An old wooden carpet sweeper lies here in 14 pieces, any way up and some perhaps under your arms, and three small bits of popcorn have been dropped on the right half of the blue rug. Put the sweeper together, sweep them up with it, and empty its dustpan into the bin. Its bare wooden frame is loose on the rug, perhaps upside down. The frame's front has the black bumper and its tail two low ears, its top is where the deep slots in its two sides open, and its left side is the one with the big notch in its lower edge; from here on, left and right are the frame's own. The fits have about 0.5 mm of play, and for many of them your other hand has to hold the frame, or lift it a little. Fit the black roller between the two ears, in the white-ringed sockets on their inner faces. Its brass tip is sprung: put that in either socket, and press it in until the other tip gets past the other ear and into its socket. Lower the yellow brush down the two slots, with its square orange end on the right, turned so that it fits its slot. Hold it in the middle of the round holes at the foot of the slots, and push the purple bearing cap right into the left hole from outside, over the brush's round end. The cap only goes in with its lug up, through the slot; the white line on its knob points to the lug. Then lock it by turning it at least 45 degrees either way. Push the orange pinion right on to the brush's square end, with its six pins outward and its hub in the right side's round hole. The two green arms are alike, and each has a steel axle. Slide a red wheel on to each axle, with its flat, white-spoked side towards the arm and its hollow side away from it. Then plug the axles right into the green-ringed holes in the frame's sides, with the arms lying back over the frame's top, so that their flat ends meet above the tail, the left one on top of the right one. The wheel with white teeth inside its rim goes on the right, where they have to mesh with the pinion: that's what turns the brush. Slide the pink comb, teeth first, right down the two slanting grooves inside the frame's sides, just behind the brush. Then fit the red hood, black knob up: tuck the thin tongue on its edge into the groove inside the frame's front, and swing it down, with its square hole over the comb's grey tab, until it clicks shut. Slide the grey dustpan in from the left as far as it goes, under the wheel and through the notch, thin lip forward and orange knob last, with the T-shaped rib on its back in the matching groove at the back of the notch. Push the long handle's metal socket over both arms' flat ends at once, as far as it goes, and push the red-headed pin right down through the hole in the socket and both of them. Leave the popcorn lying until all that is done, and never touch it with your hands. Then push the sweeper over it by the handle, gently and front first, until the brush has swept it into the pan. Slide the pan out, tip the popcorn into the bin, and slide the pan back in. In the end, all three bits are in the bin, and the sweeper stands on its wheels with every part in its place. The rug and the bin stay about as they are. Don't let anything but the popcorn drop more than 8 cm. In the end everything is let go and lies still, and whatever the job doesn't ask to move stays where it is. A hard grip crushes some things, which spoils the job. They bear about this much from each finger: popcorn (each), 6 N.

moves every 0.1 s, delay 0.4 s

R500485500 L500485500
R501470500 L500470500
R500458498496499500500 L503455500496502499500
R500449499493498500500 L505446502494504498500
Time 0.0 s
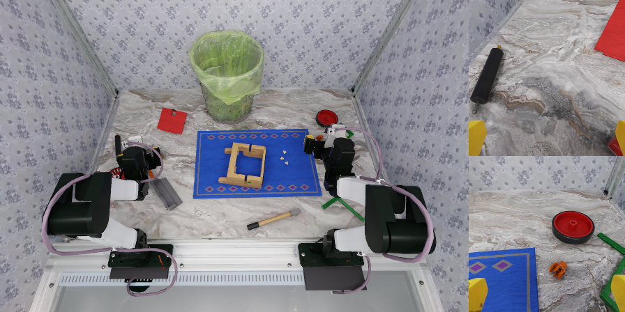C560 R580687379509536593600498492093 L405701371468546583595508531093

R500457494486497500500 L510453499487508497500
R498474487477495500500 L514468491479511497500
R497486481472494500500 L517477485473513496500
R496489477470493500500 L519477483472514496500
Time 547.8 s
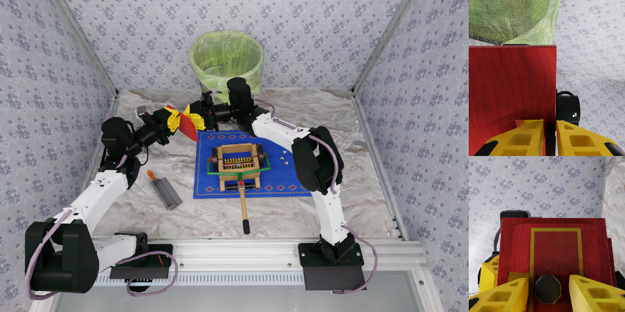C560 R458655373402509484511598485029 L454645371567504574488402515008

hold
R501499499500500500474
R501499499500500500474
R501499499501500500484
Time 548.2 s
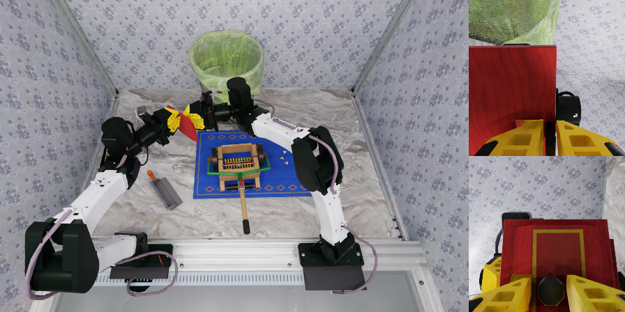C560 R457655374402509484511598484026 L454645371567504574488402515008

R501499499501500500484
R501499499501500500484
hold
hold
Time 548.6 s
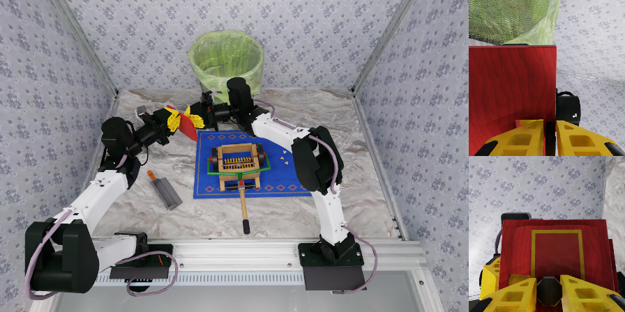C560 R457655374402509484511598484016 L454645371567504574488402515008

hold
hold
L500500500500500500516
L499500500500500500516
L500500500500500500513
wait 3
R500498499
R500497499
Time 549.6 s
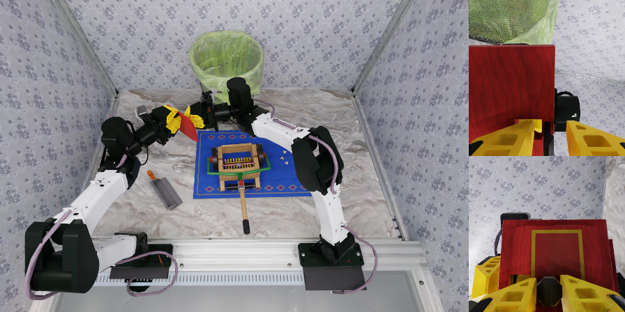C560 R457655374402509485511598485016 L454645371567503574488402515022

R500497499
R500497499
R500497499
R500497499
R500497499
R500497499
R500497499
R500497500
R500497500
R500497500
R500498500
R500498500 L493501495
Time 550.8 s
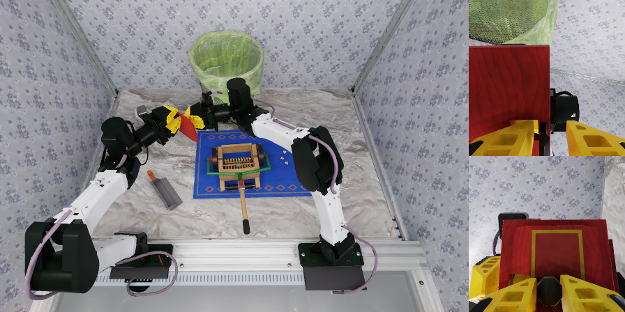C560 R457655373402509484512598484016 L454645371567503574488402515022

R500498500 L487501491499499500500
R500498500 L479501480500499501500
L472502470
L480508466504504506500
L491515468508509510500
R512500505 L501522472511513515500
R524500508500501500490 L503525474514514517500
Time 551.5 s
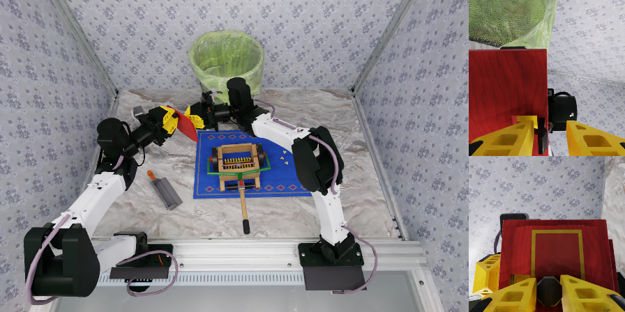C560 R457655373402509485512598484017 L451644369566503575488402514022

R530502507506502498490 L504519474518514519500
R535507505512502496490 L505516474521514520500
R534512502518501493490 L506514474523515520500
R530519498521499491490 L506515474524515520500
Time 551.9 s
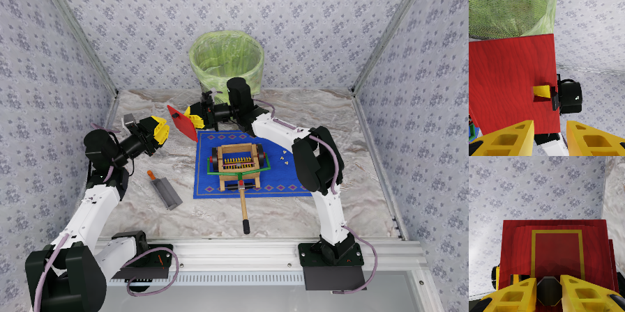C560 R458655373402509485512598484017 L447647362569504572496400509022

R528525496523498489490 L505517475523515520500
R529531496523498488490 L505518475522514520500
R530534497523498486490 L505520476521514519500
R531535498523497486490 L506522476520514519500
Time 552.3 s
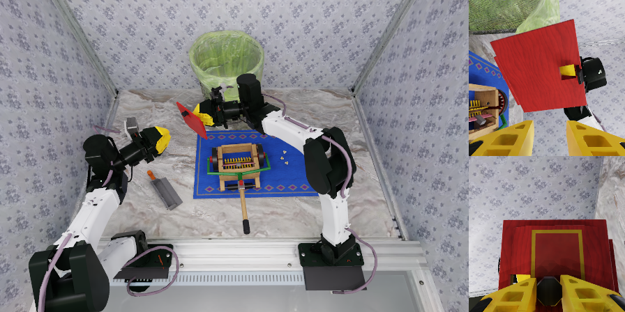C560 R466652374402513489514599497017 L448651356577505564514401492022

R531533497524495485490 L507523477519515518505
R531533495523493485490 L509522477519515518505
R531532493522490485490 L509519479519515518500
R530530493522489486490 L508516481520515518500
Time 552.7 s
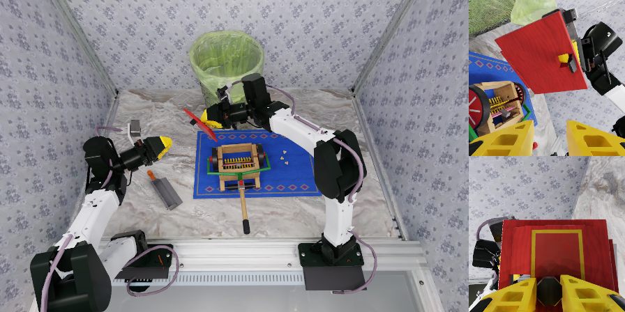C560 R473656372404525491522595522017 L450655351583508555529410469022

R529527493521487486490 L509517482520516517500
R527522493521485487490 L510520481518516516500
R526518493521483488490 L511521481517516516500
R525518493520482489490 L511519482517516516500
